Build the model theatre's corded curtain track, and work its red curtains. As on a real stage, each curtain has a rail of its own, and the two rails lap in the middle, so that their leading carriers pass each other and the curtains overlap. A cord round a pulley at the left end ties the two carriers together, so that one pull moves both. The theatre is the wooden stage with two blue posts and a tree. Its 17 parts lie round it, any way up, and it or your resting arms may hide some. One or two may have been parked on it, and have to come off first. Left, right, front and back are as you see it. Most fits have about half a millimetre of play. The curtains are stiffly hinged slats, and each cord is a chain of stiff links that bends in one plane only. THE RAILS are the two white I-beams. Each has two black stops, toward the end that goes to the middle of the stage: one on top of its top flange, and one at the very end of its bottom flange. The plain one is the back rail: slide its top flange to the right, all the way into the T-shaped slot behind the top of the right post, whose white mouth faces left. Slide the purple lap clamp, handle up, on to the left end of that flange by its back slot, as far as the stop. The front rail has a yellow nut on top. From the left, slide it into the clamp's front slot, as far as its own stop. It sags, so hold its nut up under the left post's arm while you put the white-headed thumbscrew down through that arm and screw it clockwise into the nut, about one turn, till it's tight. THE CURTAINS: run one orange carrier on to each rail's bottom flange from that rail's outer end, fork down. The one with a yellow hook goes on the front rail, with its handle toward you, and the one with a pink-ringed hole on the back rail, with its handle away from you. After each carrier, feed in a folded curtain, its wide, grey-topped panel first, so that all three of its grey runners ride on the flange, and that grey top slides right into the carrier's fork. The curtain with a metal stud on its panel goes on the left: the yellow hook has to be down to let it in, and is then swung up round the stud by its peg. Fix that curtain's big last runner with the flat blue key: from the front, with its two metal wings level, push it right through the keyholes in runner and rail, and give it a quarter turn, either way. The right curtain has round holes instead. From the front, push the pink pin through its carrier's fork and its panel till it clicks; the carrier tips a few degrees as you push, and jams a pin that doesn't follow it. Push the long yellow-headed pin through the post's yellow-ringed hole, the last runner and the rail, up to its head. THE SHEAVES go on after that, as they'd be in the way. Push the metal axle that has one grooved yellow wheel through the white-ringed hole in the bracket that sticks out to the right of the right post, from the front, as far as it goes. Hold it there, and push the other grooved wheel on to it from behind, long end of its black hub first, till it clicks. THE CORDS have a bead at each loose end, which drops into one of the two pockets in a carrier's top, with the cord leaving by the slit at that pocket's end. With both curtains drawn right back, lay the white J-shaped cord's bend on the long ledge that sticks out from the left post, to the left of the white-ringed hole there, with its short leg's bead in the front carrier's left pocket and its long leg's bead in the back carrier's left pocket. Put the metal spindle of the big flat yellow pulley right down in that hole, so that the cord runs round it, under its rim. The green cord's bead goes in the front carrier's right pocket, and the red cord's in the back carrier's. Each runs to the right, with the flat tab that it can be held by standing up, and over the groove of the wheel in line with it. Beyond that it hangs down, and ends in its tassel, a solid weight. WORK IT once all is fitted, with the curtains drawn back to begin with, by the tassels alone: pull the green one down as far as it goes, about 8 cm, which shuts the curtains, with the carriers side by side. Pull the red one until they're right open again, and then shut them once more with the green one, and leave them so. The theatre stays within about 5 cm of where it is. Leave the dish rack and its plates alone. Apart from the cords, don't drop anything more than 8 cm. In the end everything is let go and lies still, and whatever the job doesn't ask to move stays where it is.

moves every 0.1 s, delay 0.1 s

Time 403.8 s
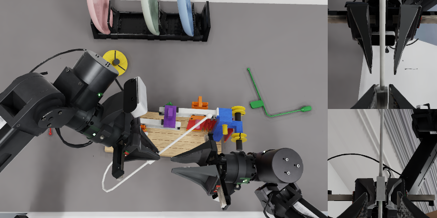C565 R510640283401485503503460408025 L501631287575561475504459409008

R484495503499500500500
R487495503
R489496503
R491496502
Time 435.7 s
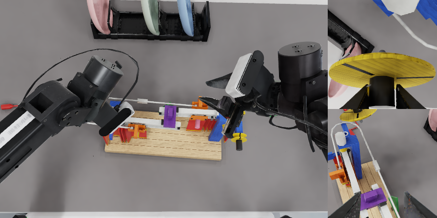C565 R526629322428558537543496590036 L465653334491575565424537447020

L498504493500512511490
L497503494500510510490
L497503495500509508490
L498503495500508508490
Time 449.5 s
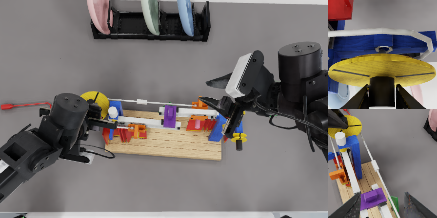C565 R526629322428558537543496590036 L461664327513566574402498519020

L500511500
L500513500
L501515498
L501515497496501501490
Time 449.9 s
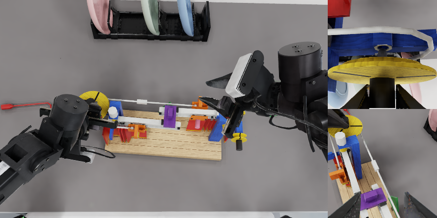C565 R526629322428558537543496590036 L461664328513564576402498518020

L500514497496501501490
L500515496496501501490
L501515496495501501490
L501515496495501501490
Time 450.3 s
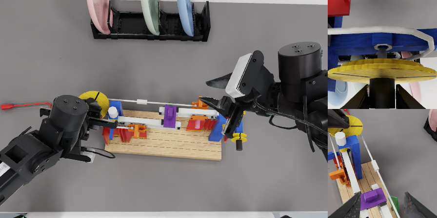C565 R526629322428558537543496590036 L461664328513563576402499517020

L501515495495501501490
L501515495495501501490
L501515495495501502490
L501515495495501502490
L500515496495501502490
L500515496495501502490
L500515495495501501490
L500515495495501501490
L500510495495501501490
L501507495495501501490
L501504495495501501490
L500500495495501502490
L500497496497501501490
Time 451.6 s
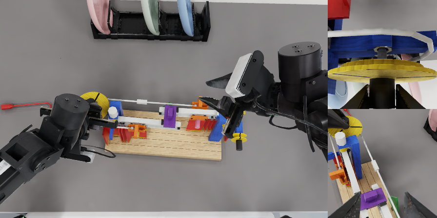C565 R526629322428558537543496590036 L461665328512566574402498518020

L500494498
L500495499
L500495499
L500498499
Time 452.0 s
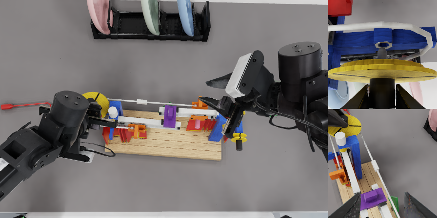C565 R526629322428558537543496590036 L461663327512567573402498519020

hold
hold
hold
L500500499506500498490
L500501499512500497490
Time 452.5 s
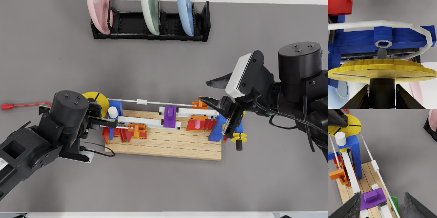C565 R526629322428558537543496590036 L462663327513566574402498519020

L499500501510499497490
L499496503505499499490
L499497503
L499499502
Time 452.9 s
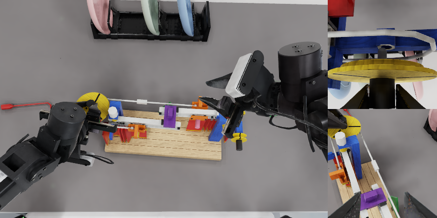C565 R526629322428558537543496590036 L462664327515560579402499519020

L499499501
L499498501
L499498501
hold
hold
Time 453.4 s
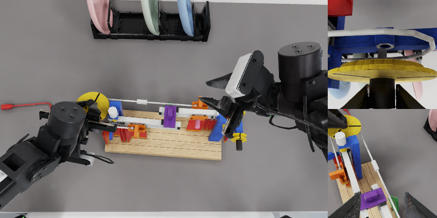C565 R526629322428558537543496590036 L461663327514559579402499519020

L499500501
L499502502
L499504501
L500506500
L501507499
L501507499
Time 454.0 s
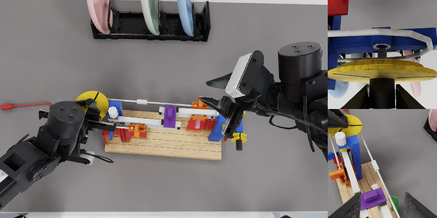C565 R526629322428558537543496590036 L461664327514559580402499518020

L501505499
L501505499
L501504499
L501504499
L501504499
L501504499
L501504499
L501504499
L500503500
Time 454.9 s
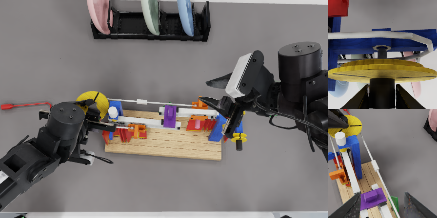C565 R526629322428558537543496590036 L461664327514558580402499518020

L500503500
L500503499
L500503499
L500503500
L500503499
L500502498
L500503498
L500503497
L500504497
L500505498
L499504498
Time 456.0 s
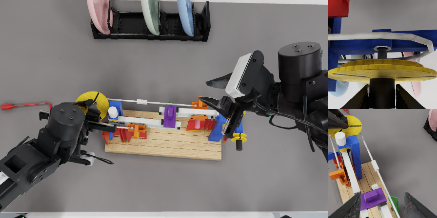C565 R526629322428558537543496590036 L461664327514558581402499518020

L500504498
L500504498
L500504498
L500504498
L500504498
L500504498
L499504498
L499503498
L500503498
L500503499
L500502499
L500502499
L500502499
L500502499
L500502499
L500502499
L500502499
L500496500
L500494500
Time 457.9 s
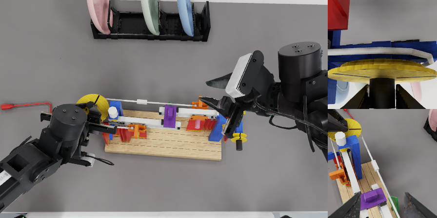C565 R526629322428558537543496590036 L461667327514560579402498518020

L500495500
L500497500
L500500500
L501501500500500500490
L501503500
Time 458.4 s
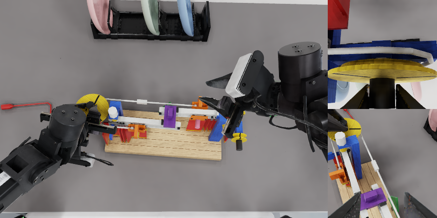C565 R526629322428558537543496590036 L461667327514559579402498518020

L501504500
L501505500
L501505500
L501505500
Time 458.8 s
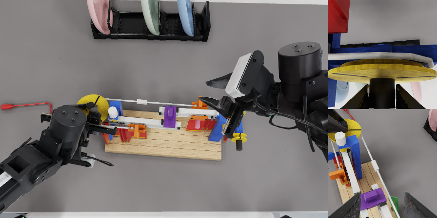C565 R526629322428558537543496590036 L461668327514559579402498518020

L501503500
hold
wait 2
L501501500499500500514
L501501500499501500512
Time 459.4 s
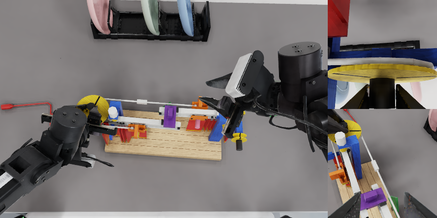C565 R526629322428558537543496590036 L461668327514559579402498518020

L500501500500500500509
L498499502
L498499501
L498499501
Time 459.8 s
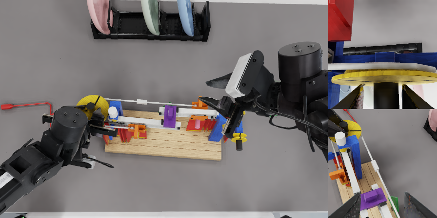C565 R526629322428558537543496590036 L462669326515560579402499519030

L497494496
L497490490
L497486487500498498500
L497482489501496496500
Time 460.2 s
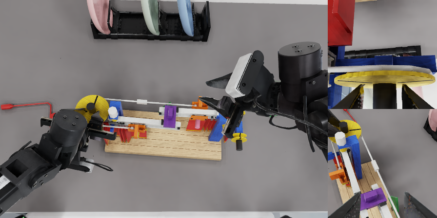C565 R526629322428558537543496590036 L461669323514562577402498520030

L496479492501493492500
L496480493501491489500
L497484497500490486500
L498486501500489485500
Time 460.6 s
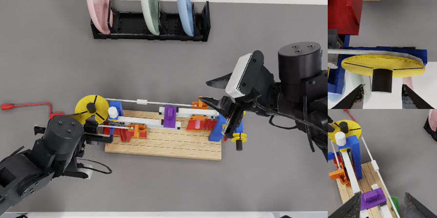C565 R526629322428558537543496590036 L459665319514562577401506512030

L499487504500488484500
L500486504500488483500
L500486504499488482500
L500486504499488482500
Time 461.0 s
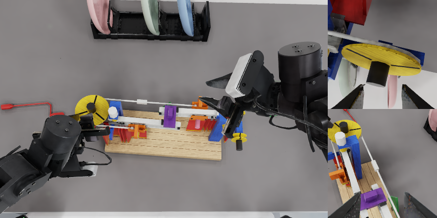C565 R526629322428558537543496590036 L458663318513563577403523497030

L501487504499487482500
L501487504499487481500
L500487504499486481505
L500486504499486480505
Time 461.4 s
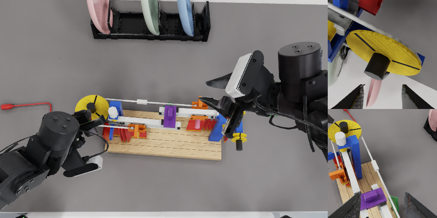C565 R526629322428558537543496590036 L458662319512564576411540480031

L500486504499486480500
L500486504499486480500
L500486504499486480500
L500486504499486480500
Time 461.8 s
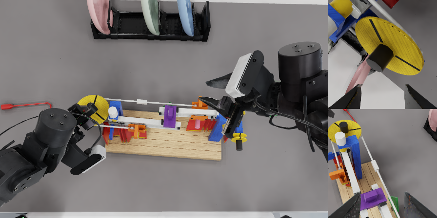C565 R526629322428558537543496590036 L457660319512565575425556464034

L501486504499486480500
L501486504499486480500
L501486504499486479500
L501486504500485479500
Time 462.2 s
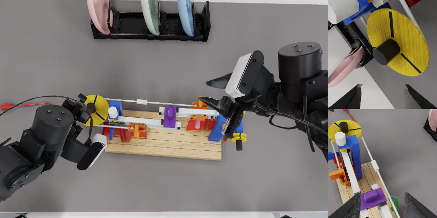C565 R526629322428558537543496590036 L457658319512566574446567449034

L501486504500485480500
L500485504499485480500
L499485505499485480505
L499486504499485480505
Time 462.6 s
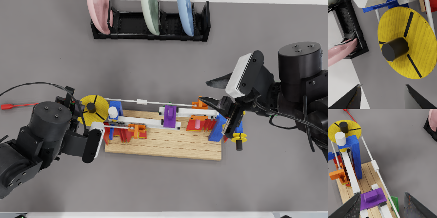C565 R526629322428558537543496590036 L456656319512567574471573438035

L499488504499485481500
L498488505498485481500
L497488506498484481500
L497488506498484482500
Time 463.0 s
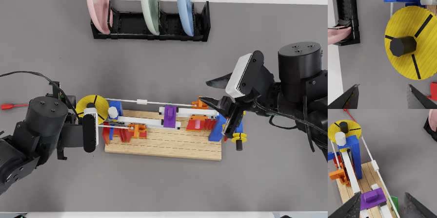C565 R526629322428558537543496590036 L455655320511568572498573431039

L497489506497484482500
L496490506497484483500
L496491506497485484500
L496491506497485484500
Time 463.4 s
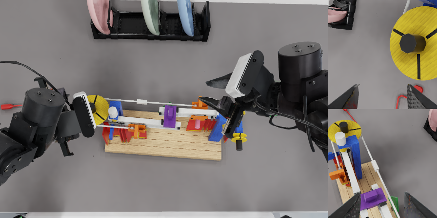C565 R526629322428558537543496590036 L453654321509572569525565429039

L498491506499489488500
L498491506499489489500
L497491506499488488500
L497491506500489489500
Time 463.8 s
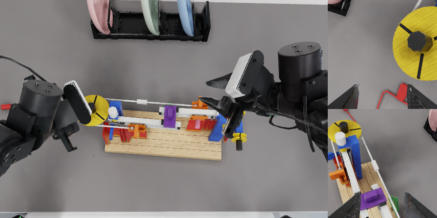C565 R526629322428558537543496590036 L451654322507576565543557430039

L500491505502494493500
L502491505503498496500
L503490505504499497500
L503490505504499497500
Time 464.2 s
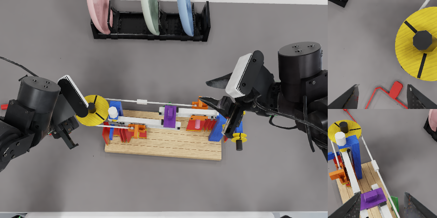C565 R526629322428558537543496590036 L450655322506577564551552432039

L502490505504499497500
L502490505504500498500
L502492504503500498500
L502495503
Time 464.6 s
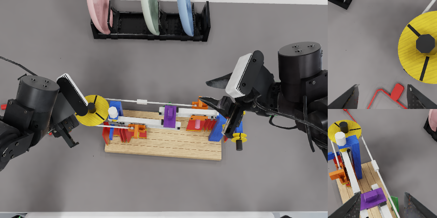C565 R526629322428558537543496590036 L450653323507576565552553433039

L501497501
hold
hold
L497500502498494495500
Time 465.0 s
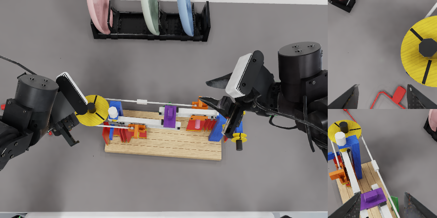C565 R526629322428558537543496590036 L451652323508575566553553434039

L493501503495487491500
L491502502493484489500
L490503500492483489500
L491504499492483489500
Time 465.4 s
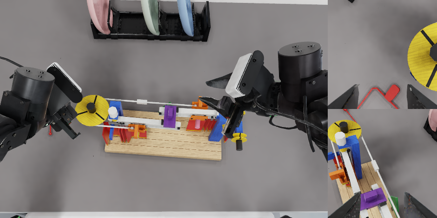C565 R526629322428558537543496590036 L448652325506577563568544441039

L491504499493482489500
L490504499493482489500
L490503499493482489500
L491503499493482489500
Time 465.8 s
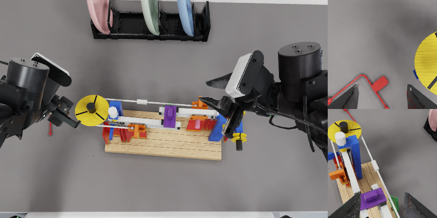C565 R526629322428558537543496590036 L445652326503581558585529455039

L491503499493482490500
L490504499493482490500
L490504498493482490500
L491504498493481491500
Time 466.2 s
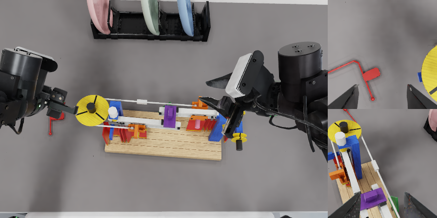C565 R526629322428558537543496590036 L442652327502585553596514475039

L491505498493481491500
L491507499494481491500
L492508500494481492500
L493509501494481492500
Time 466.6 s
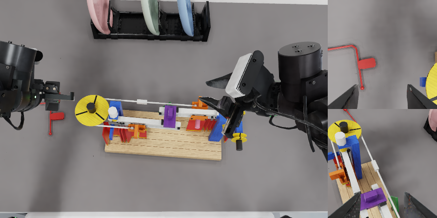C565 R526629322428558537543496590036 L439653328500588547600501498039

L493510502493481492500
L493512503493480492500
L493514504494480492500
L494516504494480493500
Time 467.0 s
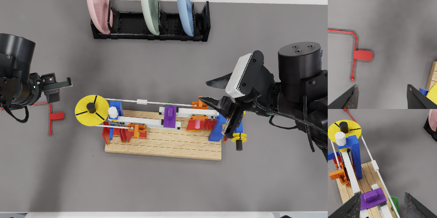C565 R526629322428558537543496590036 L437656330500591541597490523039

L495517505494481493500
L495519507494480493500
L495519508494480494500
L495520507494480494500
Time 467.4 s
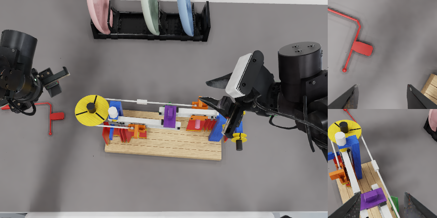C565 R526629322428558537543496590036 L435662333500594534586483548039

L495520506494480495500
L495521505494479495500
L495523505494479496500
L494523504494479496500
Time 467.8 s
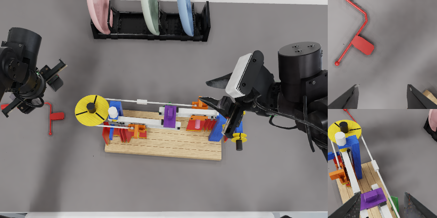C565 R526629322428558537543496590036 L434669337499596528570481569039

L494524503494479496500
L493523502494479497500
L494523502493479497500
L493524501493479497500
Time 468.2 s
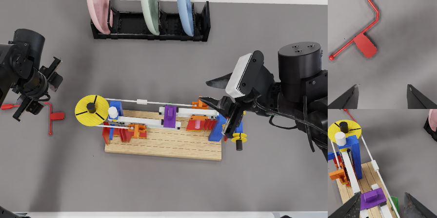C565 R526629322428558537543496590036 L432677339499598521547482586039

L493524500493479497500
L493524499494479498500
L493525498493479499500
L494523497493481499500
